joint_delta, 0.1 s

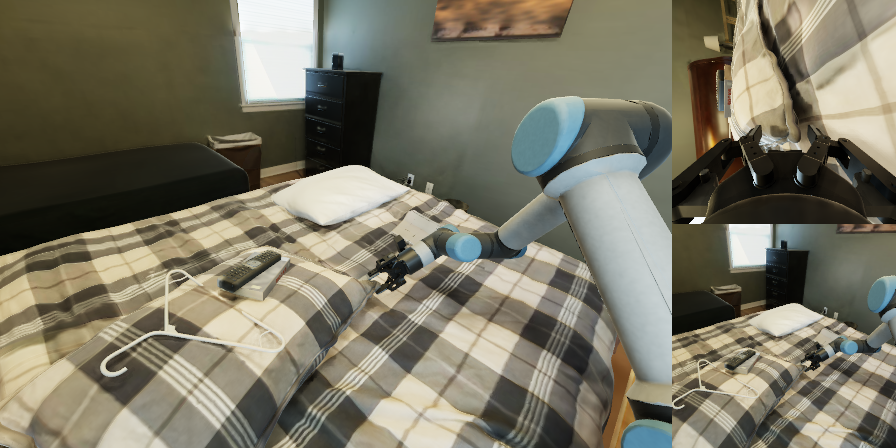R joints -214 -35 95 -123 -31 -31, 666 -38 96, 29 84 -46, -15 -43 -89, 72. Camera 260 488 685, 65 -57 -51, -64 -77 5

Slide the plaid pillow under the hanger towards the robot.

R504507498492502506501
